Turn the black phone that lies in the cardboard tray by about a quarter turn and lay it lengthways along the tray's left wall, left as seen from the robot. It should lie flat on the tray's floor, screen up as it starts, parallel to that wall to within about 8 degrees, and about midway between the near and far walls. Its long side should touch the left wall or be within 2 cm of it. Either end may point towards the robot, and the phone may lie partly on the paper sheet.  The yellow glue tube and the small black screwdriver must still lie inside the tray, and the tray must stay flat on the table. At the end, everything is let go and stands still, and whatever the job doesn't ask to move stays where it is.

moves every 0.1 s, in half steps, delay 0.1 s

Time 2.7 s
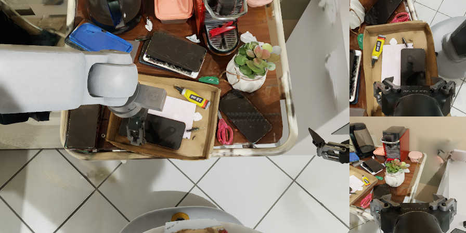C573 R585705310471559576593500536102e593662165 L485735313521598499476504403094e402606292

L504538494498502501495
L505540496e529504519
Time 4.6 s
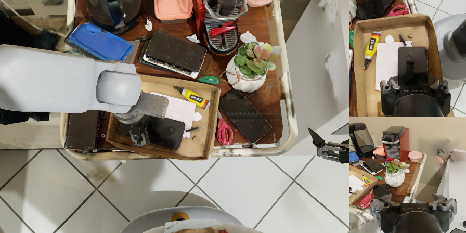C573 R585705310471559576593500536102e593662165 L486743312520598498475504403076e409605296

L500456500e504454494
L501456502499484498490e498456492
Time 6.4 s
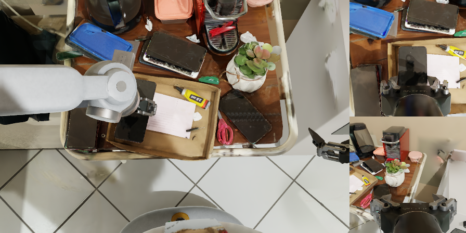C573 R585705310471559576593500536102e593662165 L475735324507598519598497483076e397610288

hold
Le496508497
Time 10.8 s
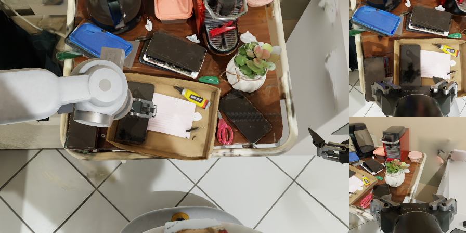C573 R585705310471559576593500536102e593662165 L473719317506598519599496486101e388608279

hold
hold
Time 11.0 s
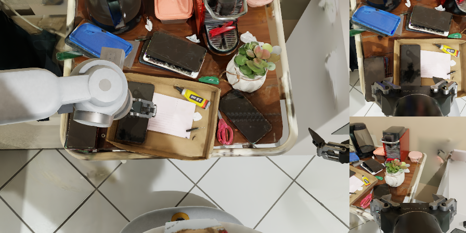C573 R585705310471559576593500536102e593662165 L473719317506598519599496486101e388608279

done
